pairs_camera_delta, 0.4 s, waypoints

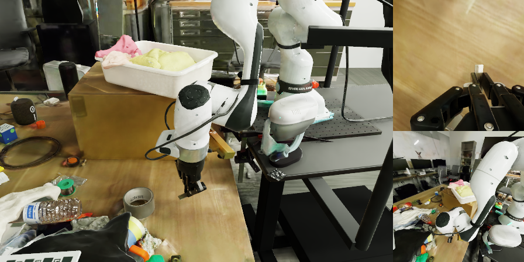R -21 176 901, -4 74 67, 52 59 -62, 14. Camera 659, 0 -87 -50

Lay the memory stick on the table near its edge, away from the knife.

position x=+18 y=-44 z=+67 rotation rx=+5.4 ry=+15.0 rz=+15.6 grip=-14
